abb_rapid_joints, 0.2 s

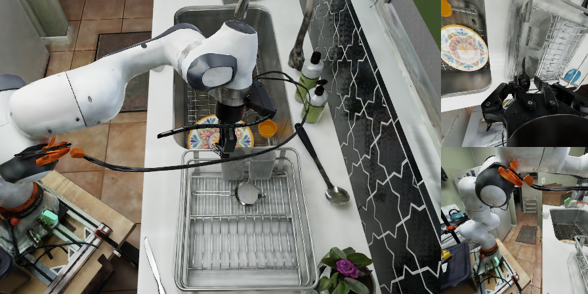R joints -88 35 60 -78 -42 83 -158, 506 394 156, 8 -31 -95, 62 -73 29, 50. Camera 752 -11 965, -27 43 -86, 84 54 0
MoveAbsJ [-87.6,35.2,59.8,-77.6,-42.2,83.4,-158.5], vmax, fine, tool0;
g_MoveTo 50.0;

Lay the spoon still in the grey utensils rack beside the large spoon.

MoveAbsJ [-88.3,35.7,60.9,-77.7,-42.2,83.5,-158.6], vmax, fine, tool0;
g_MoveTo 49.6;
